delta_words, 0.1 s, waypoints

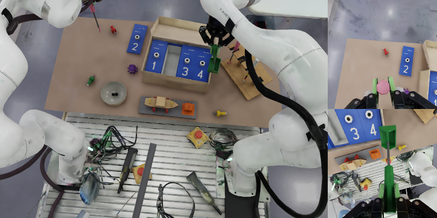R 203 794 560, 4 96 -29, 96 -12 -26, 19. L -280 766 761, -8 84 54, 99 1 13, 19. Camera 1162, 1 93 37, 100 -1 0

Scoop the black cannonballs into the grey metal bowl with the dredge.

R right 53 down 47 away 4 tipnear 3 ccw 12 close 19 L left 1 down 1 tipaway 0 close 18
